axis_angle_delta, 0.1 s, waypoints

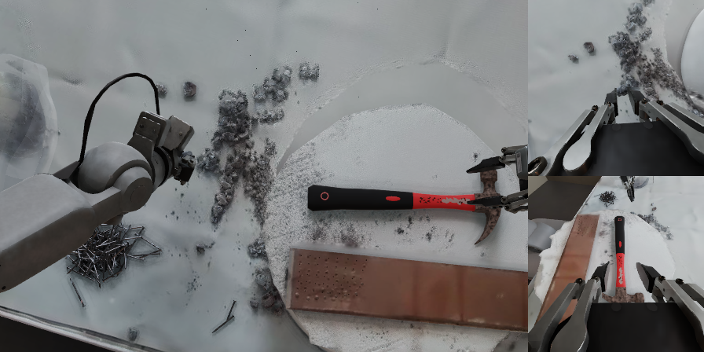R 504 -232 206, -12 69 -71, 98 17 0, 49. L 496 232 71, 40 -12 -91, -27 -96 1, 19. Camera 148 19 1288, 27 6 -96, 21 -98 0

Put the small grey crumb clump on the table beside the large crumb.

right position: 0.0 0.0 0.1; rotation: 0.50 0.41 -0.76 0.3; gripper: 5.0
left position: 4.6 1.6 0.0; rotation: 0.54 -0.28 0.80 1.2; gripper: 0.0
